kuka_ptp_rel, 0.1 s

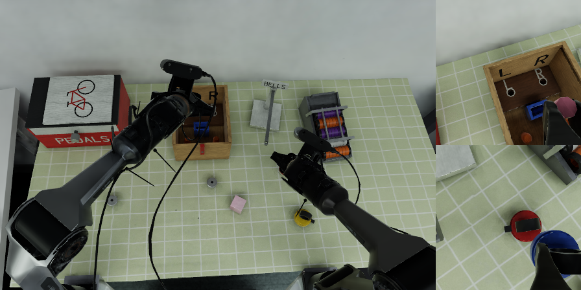R joints 25 82 -44 -33 45 81, 287 -260 118, 38 -25 -89, -57 -82 -1, 30. L joints -41 107 -96 21 44 -31, 433 11 230, 63 -21 -75, -32 -95 -1, 15. Camera -1 -7 909, 41 -6 -91, -5 -100 4

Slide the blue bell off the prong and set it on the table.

R: PTP_REL {A1 -1.49, A2 -0.05, A3 1.16, A4 -0.66, A5 -0.41, A6 1.69}
R: GRIP(18.9)
L: GRIP(0.0)
